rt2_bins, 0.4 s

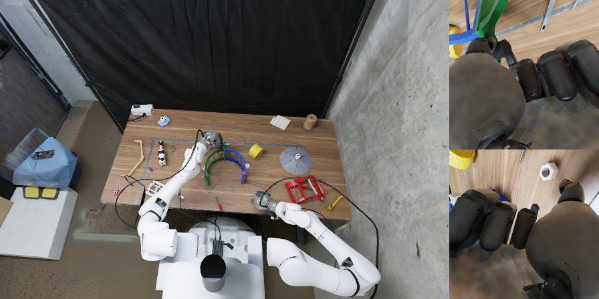R 330 -207 71, 56 -32 -76, -49 -87 0, 46, tips -76 -136 231, -73 -191 232, -31 -138 134, -12 -143 127, 7 -146 125. L 642 37 152, 6 -35 -93, 98 18 0, 19, tips -50 156 218, -50 185 219, -18 147 127, 0 153 117, 17 159 112. Camera -125 -11 1378, 51 2 -86, 5 -100 1

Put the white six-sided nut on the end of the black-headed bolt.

0 133 126 122 127 126 127 126 128 128 128 128 128 128 128 128 128 128 128 128 128 128 128 128 128 128 128 128 128 255 128 128 128 128 128 128 128 128 128 128 128 128 128 128 128
